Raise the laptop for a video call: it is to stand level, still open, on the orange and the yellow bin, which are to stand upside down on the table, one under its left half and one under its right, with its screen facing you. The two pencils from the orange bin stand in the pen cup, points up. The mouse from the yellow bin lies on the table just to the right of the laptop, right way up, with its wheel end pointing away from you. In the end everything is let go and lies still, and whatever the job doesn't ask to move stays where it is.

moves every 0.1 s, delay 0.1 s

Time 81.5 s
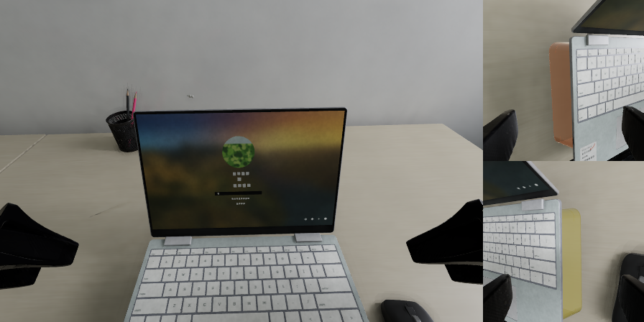C540 R550558282444580521582557501079 L445557281556580523582442501079

done
